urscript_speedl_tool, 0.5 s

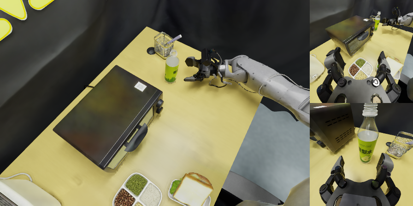R 139 650 484, -97 20 12, 12 0 99, 101. L -62 492 -62, -10 24 97, 100 0 10, 100. Camera 765, 0 90 43, 100 0 0

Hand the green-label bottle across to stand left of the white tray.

speedl(in_tool([-0.090, 0.030, 0.016, 0.08, 0.01, -0.01]), a=5) # right
rq_move(43) # right
speedl(in_tool([-0.027, 0.063, 0.041, -0.28, 0.00, 0.07]), a=5) # left
rq_move(44) # left
